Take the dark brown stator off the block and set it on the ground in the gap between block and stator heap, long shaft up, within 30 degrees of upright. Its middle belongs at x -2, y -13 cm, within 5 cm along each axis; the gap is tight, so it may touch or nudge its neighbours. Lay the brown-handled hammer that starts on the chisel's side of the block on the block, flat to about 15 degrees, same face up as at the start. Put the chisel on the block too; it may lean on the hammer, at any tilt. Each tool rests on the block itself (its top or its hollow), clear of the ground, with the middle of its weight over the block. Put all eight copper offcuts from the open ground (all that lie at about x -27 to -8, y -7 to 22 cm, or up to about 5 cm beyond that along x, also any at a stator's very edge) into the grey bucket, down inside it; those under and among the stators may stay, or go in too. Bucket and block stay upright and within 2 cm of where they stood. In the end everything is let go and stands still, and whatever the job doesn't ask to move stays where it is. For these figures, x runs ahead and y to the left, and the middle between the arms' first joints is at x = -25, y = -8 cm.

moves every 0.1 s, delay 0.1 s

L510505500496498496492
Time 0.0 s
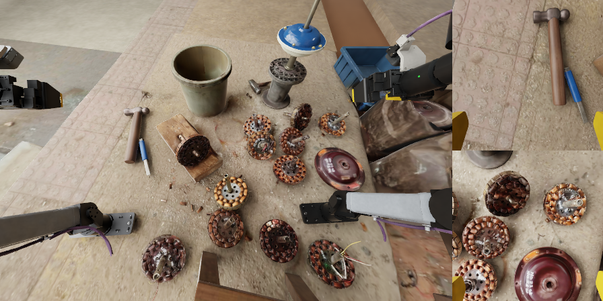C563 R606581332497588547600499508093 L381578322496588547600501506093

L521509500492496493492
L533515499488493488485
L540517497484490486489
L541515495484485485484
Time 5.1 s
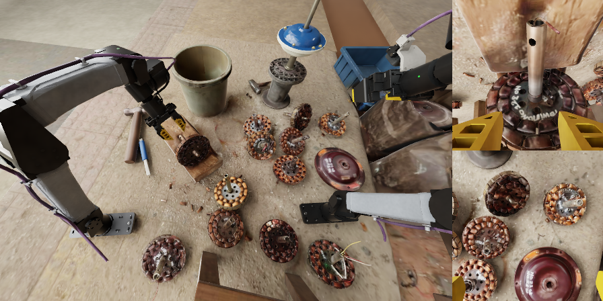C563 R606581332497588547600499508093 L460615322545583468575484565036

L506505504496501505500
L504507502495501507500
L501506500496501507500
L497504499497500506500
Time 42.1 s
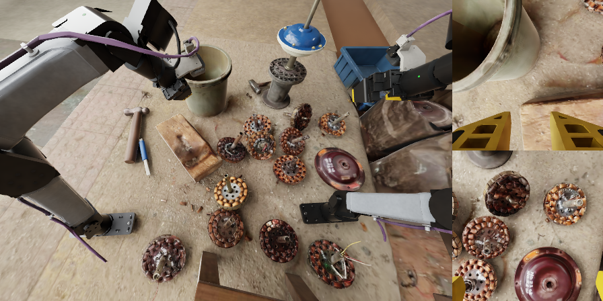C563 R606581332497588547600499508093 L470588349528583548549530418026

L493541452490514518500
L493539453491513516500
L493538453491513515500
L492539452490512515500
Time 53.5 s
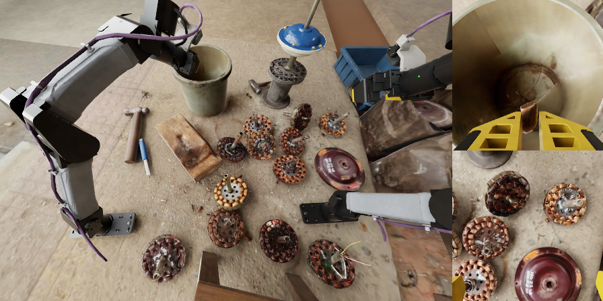C563 R606581332497588547600499508093 L474590382535568564584507447009

L501495525507496491492
L501497524506496492492
L500500522505497493492
L499499520505497494492
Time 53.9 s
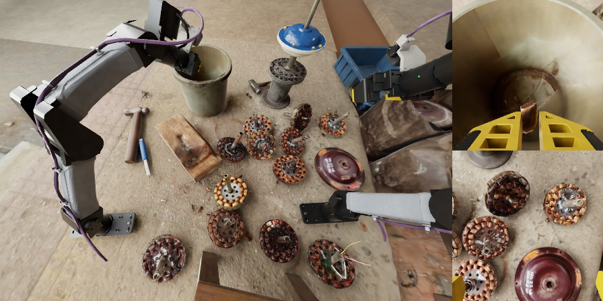C563 R606581332497588547600499508093 L474593385536566566586503449009

L498497519505498494492
L499495519506498495492
L499495519506498495492
L499496518505497495492
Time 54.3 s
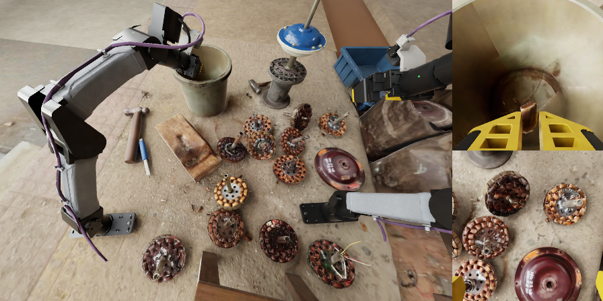C563 R606581332497588547600499508093 L475596387537566565586502450009

L498495517505497495492
L497492516506498495492
L497489515506498495492
L497487514506498495518
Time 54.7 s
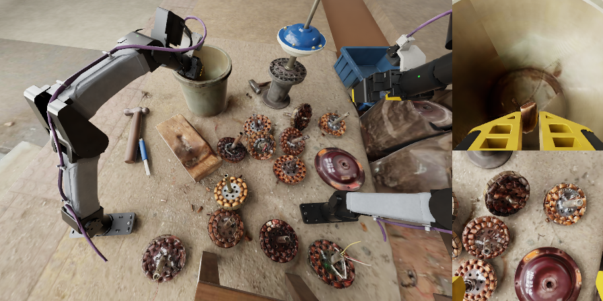C563 R606581332497588547600499508093 L475599388537566565587501450009

L497486513506498495518
L498486513506498496515
L497486513506498496500
L498487511505499496500
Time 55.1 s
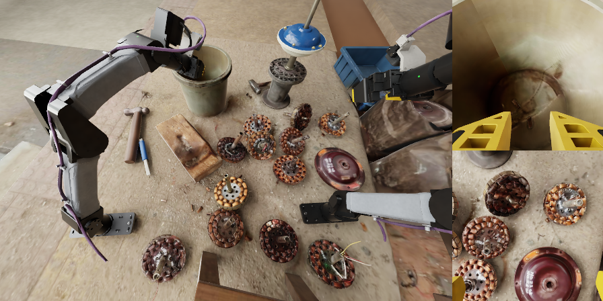C563 R606581332497588547600499508093 L475598389537565566587501451026

L499489509504499497500
L501492505503500498500
L502494502
L502494500
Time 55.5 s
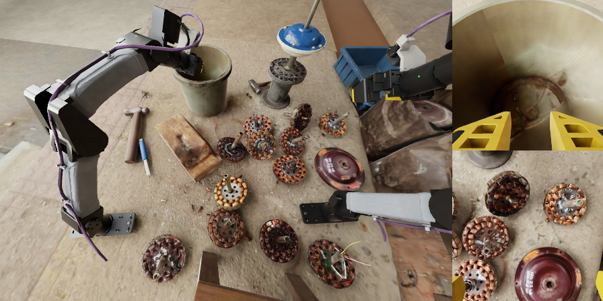C563 R606581332497588547600499508093 L474597392537562568588500452026

L502495500
L501496499
L501498499
L500502498
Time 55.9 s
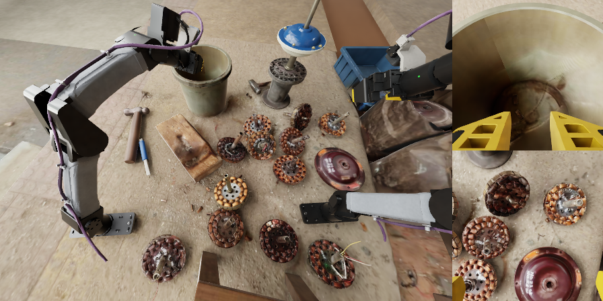C563 R606581332497588547600499508093 L474595392538561569588500452026

L500502498
L500502498
L500502498
L500502498
L500502498
L500502499
L500502499
L500502499
L500502499
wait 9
L498491486498501503500
L497480473497503506500
L494466458496505510500
L495446446497507512500
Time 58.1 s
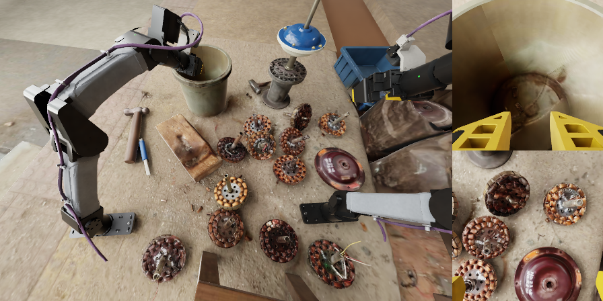C563 R606581332497588547600499508093 L473598390536566566587500451026

L496440456502506508500
L492446454503508510500
L485466453500509515500
L482483450497512520500
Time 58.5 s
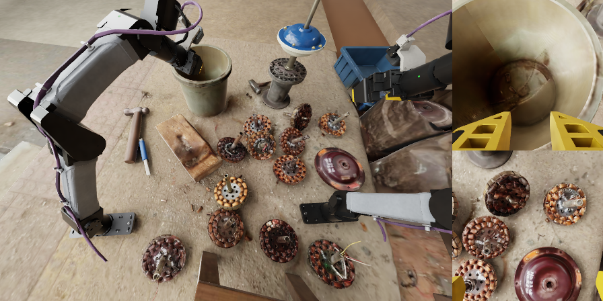C563 R606581332497588547600499508093 L475589379537570561583504445026

L483491447496514522500
L483492445497517522500
L481494444497518522500
L480496446497519521500
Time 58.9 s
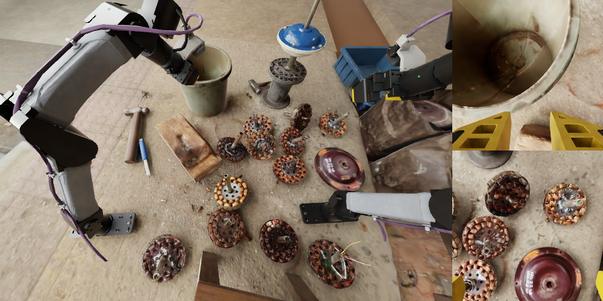C563 R606581332497588547600499508093 L472590365530582549572514432026

L481499448496520521500
L481502449496521520500
L481504449495521520500
L480505448495522519500
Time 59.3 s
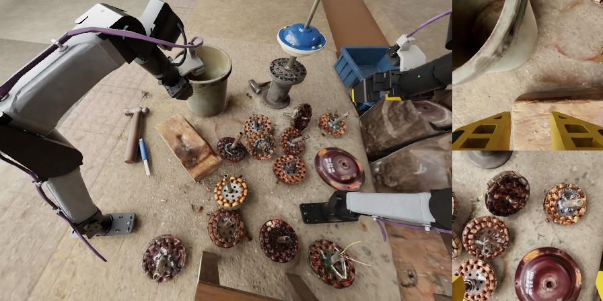C563 R606581332497588547600499508093 L468595351523590537554520418026

L481503449495522517500
L480504449495521516500
L480505450495520514500
L480507451495519513500
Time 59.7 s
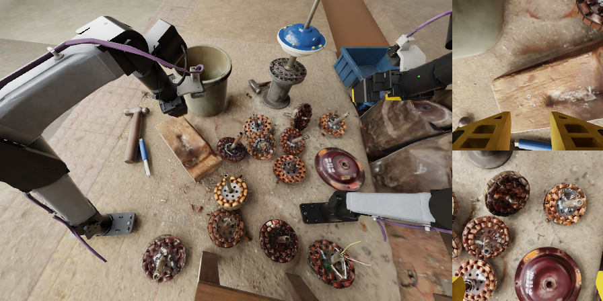C563 R606581332497588547600499508093 L465600337515596525533519408026

L480509452495519511500
L481509454495518510500
L481510455496517509500
L483510456497516507500
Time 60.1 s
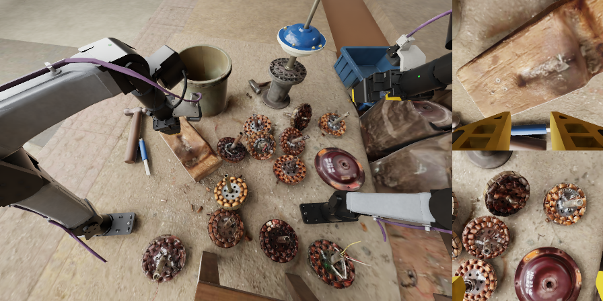C563 R606581332497588547600499508093 L461607324508599515515514402026

L484510457497515506500
L485511460498514504500
L488512463499513502500
L488514464499512502500
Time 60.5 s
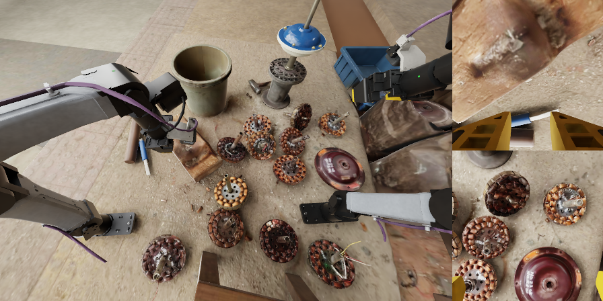C563 R606581332497588547600499508093 L455615311501600507502507400026

L490515464499511501500
L490516465499510500500
L490516465499509499500
L491517466500508498500
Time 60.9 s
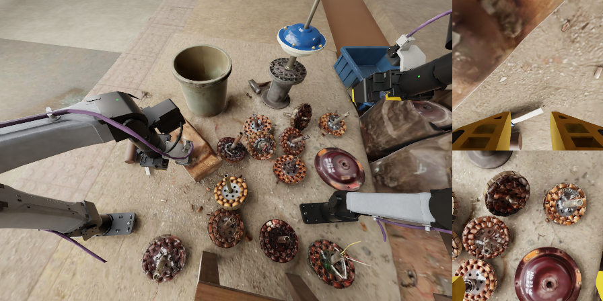C563 R606581332497588547600499508093 L451623299497600504492503400026

L492518466500507498500
L492519466499506498500
L492520467499505498500
L492520467499504498500
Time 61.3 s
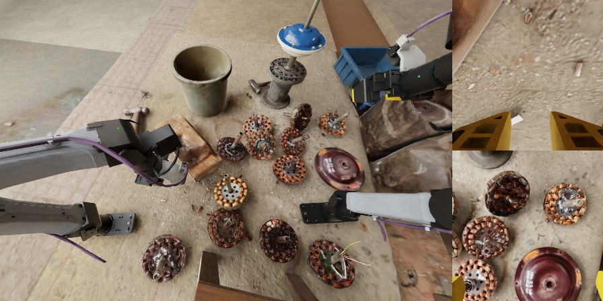C563 R606581332497588547600499508093 L447631288496600502483501401026

L493519469499503497500
L496511477499501497500
L498510484500500497500
L499510488500500497500
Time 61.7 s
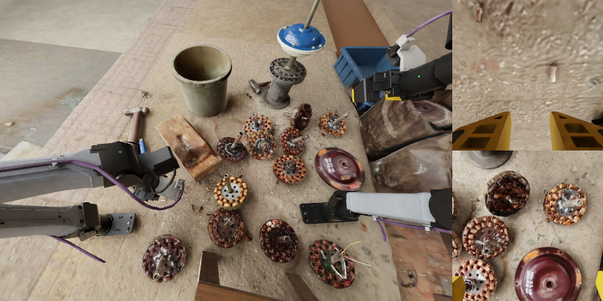C563 R606581332497588547600499508093 L444639280495600500479499402026

L498511487
L498509488
L499506490
L499504492
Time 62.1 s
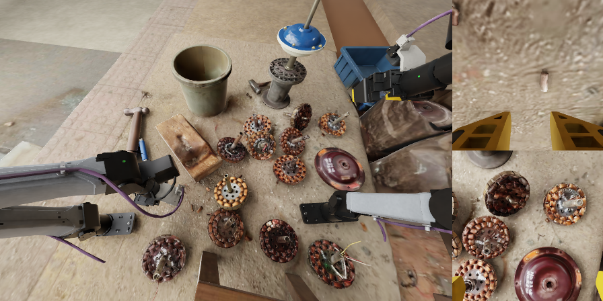C563 R606581332497588547600499508093 L444644277495600500478499403026

L499503492
L499503492499500498500
L499502492
L498501493
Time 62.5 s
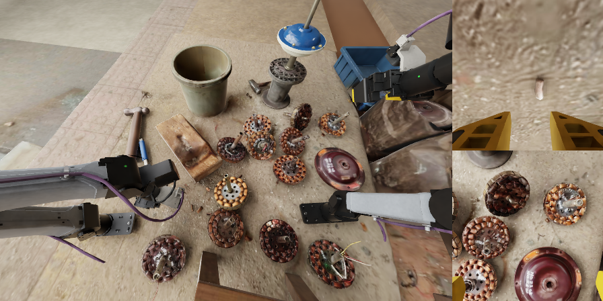C563 R606581332497588547600499508093 L443647276496600500478499402026

L498501494
L498499495
L498498495
L498497495
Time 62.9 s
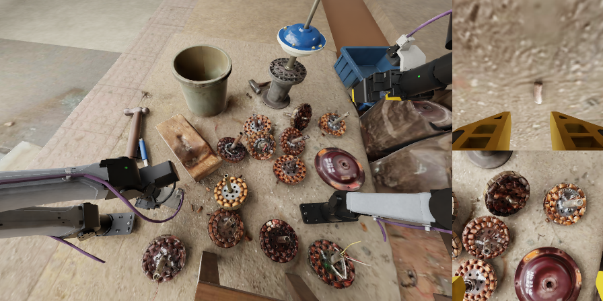C563 R606581332497588547600499508093 L444648275497600500478499403026

L497497495
L497497495
L497497495
L497498496
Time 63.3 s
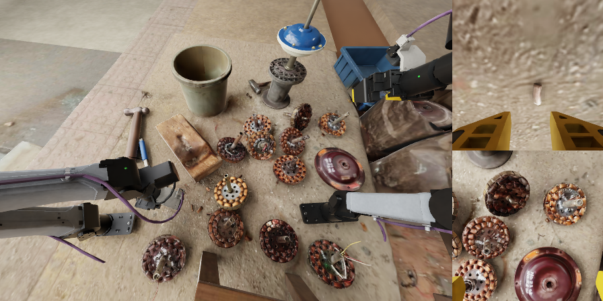C563 R606581332497588547600499508093 L444647275498600500478500403026

L496499497
L496500498
L496500498
L497500499
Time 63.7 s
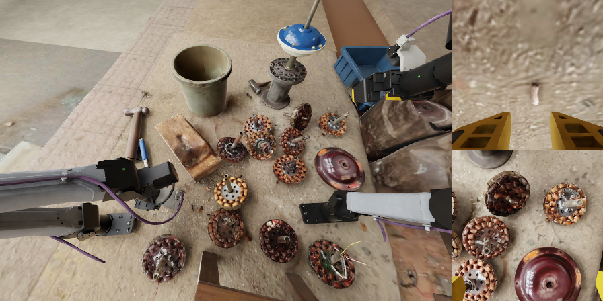C563 R606581332497588547600499508093 L444647274498600500478500402026

L497500499
hold
hold
hold
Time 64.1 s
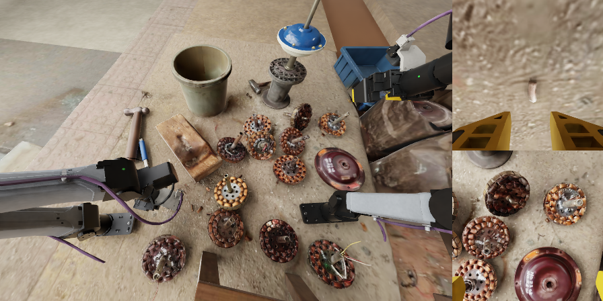C563 R606581332497588547600499508093 L443647274497600499478499402026

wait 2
L501507499
L501512498
L503516498
L508513501501499498500
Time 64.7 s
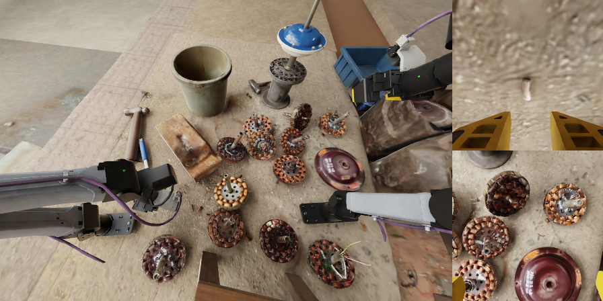C563 R606581332497588547600499508093 L441649273495600498478497403026

L510511503502499498500
L510510504502499498500
L509510504
L507509504
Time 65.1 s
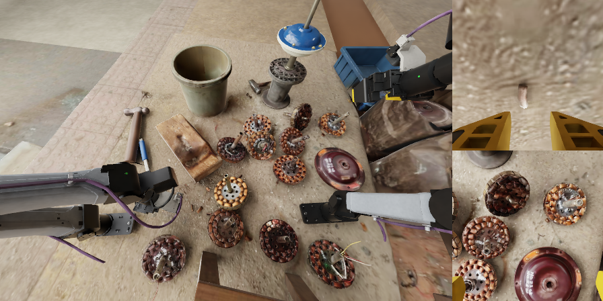C563 R606581332497588547600499508093 L442650272496600499478498402026

L507507504
L507506504
L508506504
L508506504501500498500
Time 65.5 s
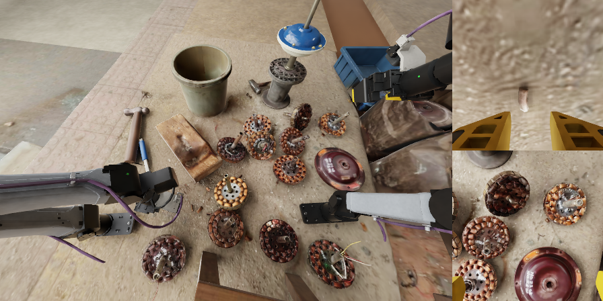C563 R606581332497588547600499508093 L442651272496600499478498402026

L508508504
L508508505502500497500
L506510504
L505511504
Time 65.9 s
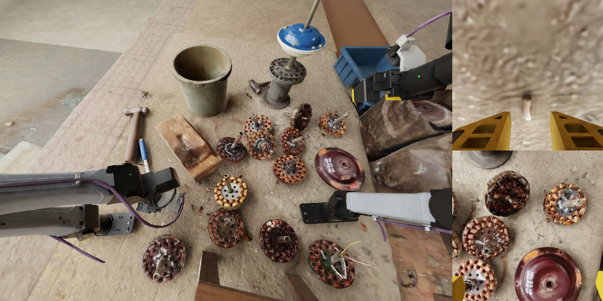C563 R606581332497588547600499508093 L443653273497600499478499402026

L505509503
L506506504
L506504504
L505503503
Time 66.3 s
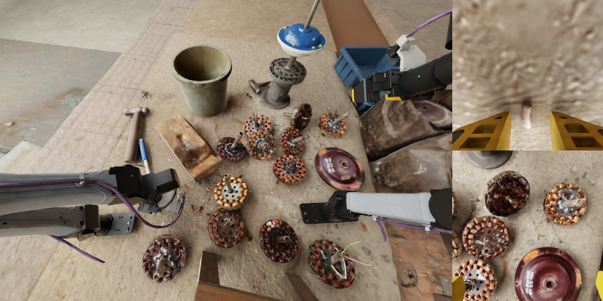C563 R606581332497588547600499508093 L443655273498600500478499402026

L504503503
L504503503
L503502503
L503502502
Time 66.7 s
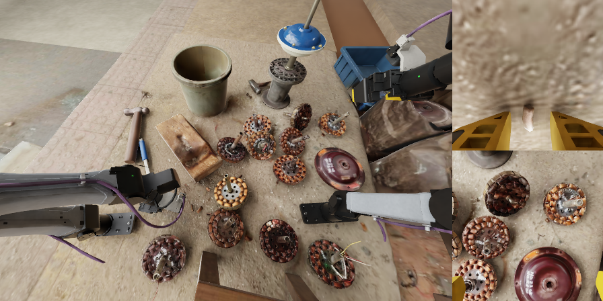C563 R606581332497588547600499508093 L444655273498600500478499402026

L502502502
L502502502501500500474
L502502502500500500474
L501500502501500500491
L501500503
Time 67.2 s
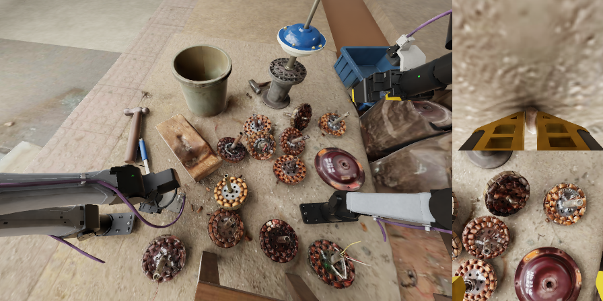C563 R606581332497588547600499508093 L444655273499600499478499402005

L501500503
L502500503
L504486509503498499496
L506472516504496498496
L513456534509491496496
L517445549513486493496
L516441558515483492496
